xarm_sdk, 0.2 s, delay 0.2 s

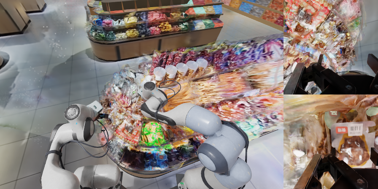R 517 23 355, 27 -2 -96, -96 -7 -27, 67. L 344 367 443, 45 -1 -89, -3 100 -3, 88. Camera -94 57 1214, 65 2 -76, 4 -100 0
right.set_servo_cartesian([516.8, 23.5, 355.1, -164.4, -2.1, -86.4])
right.set_gripper_position(644)
left.set_servo_cartesian([343.9, 366.7, 443.3, -178.4, 26.8, -177.8])
left.set_gripper_position(850)

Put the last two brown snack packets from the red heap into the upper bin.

right.set_servo_cartesian([517.8, 24.2, 355.2, -164.3, -2.1, -86.3])
right.set_gripper_position(745)
